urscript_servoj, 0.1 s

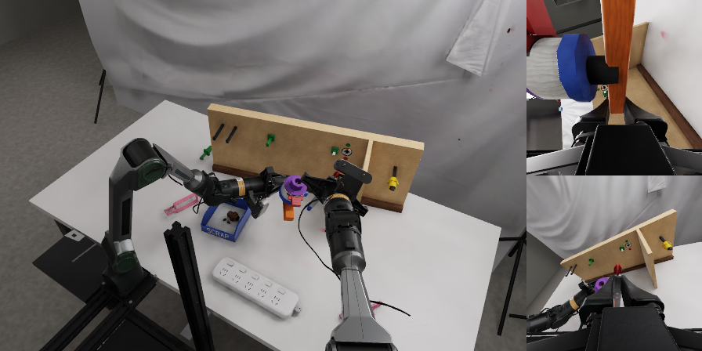R joints 13 70 -58 -7 17 35, 343 -112 330, 81 43 -40, 24 -87 -44, 11. L joints -22 109 -46 21 -51 95, 423 54 172, 77 -62 -15, 6 31 -95, 22. Camera -314 -331 1018, 60 38 -70, 53 -85 0
servoj([0.2281, 1.2153, -1.0042, -0.1151, 0.3015, 0.6137]) # right
rq_move(226) # right
servoj([-0.3791, 1.9025, -0.7950, 0.3584, -0.8852, 1.6553]) # left
rq_move(199) # left

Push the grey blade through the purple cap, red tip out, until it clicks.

servoj([0.2711, 1.2459, -0.9658, -0.1796, -0.0656, 0.4830]) # right
rq_move(255) # right
rq_move(255) # left
